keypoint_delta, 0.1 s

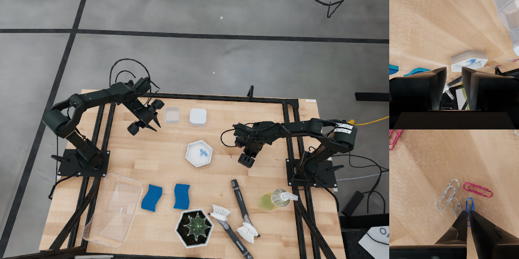R 276 1038 329, 0 100 0, 52 0 86, 3. L -150 951 412, 59 71 -39, 67 -15 73, 19. Camera 1052, 2 92 39, 100 -2 0

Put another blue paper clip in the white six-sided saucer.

R500500500502500504497500496 L500500500503499503497501497
